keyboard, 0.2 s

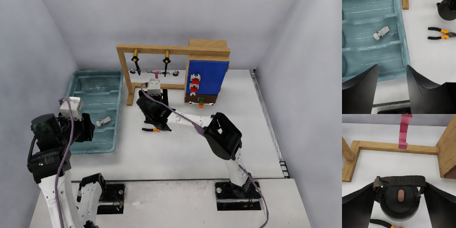R -65 769 579, 0 26 97, 100 -6 2, 74. L -309 649 350, 8 50 86, 100 0 -9, 46. Camera 942, 1 85 53, 100 -1 0

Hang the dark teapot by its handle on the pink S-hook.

R> r2 w1 x41
